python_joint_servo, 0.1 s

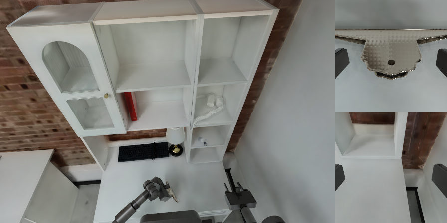R joints 60 -72 -77 -119 27 24 -6, 367 -417 226, 93 1 -37, 1 -100 0, 80. L joints -99 -102 144 -86 -5 77 12, 425 7 57, 16 -38 -91, -92 -40 0, 80. Camera -56 -1 1379, 70 -3 -71, -8 -100 -3
right.servo_j([1.054, -1.260, -1.343, -2.084, 0.479, 0.423, -0.113])
right.gripper.move(0.080)
left.servo_j([-1.730, -1.778, 2.505, -1.507, -0.094, 1.348, 0.210])
left.gripper.move(0.080)

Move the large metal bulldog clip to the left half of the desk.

left.servo_j([-1.749, -1.755, 2.532, -1.468, -0.121, 1.308, 0.173])
